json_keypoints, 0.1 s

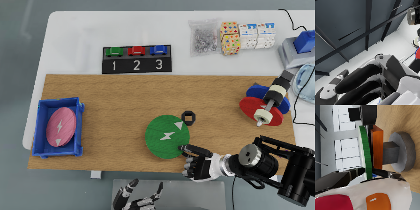R 320 6 108, 45 88 -13, -15 -7 -99, 9, tips -24 127 187, -25 161 192, -32 130 140, -50 131 138, -69 135 136. L 208 74 216, 80 -32 50, 3 -82 -57, 65, tips 26 107 192, 27 186 198, 33 132 139, 50 134 137, 68 137 135. Camera 174 23 875, 34 7 -94, 9 -100 -4
{"right": {"points": [265.9, -100.0, 123.0, 322.5, 6.8, 122.1, 318.1, 4.9, 93.2], "thumb": [-23.8, 127.3, 186.5], "index": [-25.3, 160.7, 192.5], "middle": [-32.4, 129.6, 139.7], "ring": [-50.1, 130.8, 137.6], "little": [-69.2, 135.3, 135.8]}, "left": {"points": [111.5, 113.3, 155.4, 208.7, 39.7, 191.9, 206.4, 109.2, 240.0], "thumb": [25.9, 107.3, 192.4], "index": [27.3, 185.9, 197.6], "middle": [32.9, 132.3, 138.7], "ring": [49.8, 134.0, 136.8], "little": [68.4, 136.9, 134.8]}}

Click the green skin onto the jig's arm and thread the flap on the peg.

{"right": {"points": [264.4, -101.1, 118.0, 320.0, 5.5, 111.2, 316.9, 4.0, 91.5], "index": [-25.2, 160.3, 192.3], "ring": [-50.1, 130.9, 137.5]}, "left": {"points": [111.5, 113.3, 155.4, 208.7, 37.4, 190.3, 206.5, 111.2, 241.4], "thumb": [25.8, 108.0, 192.3], "index": [27.3, 185.1, 197.6]}}
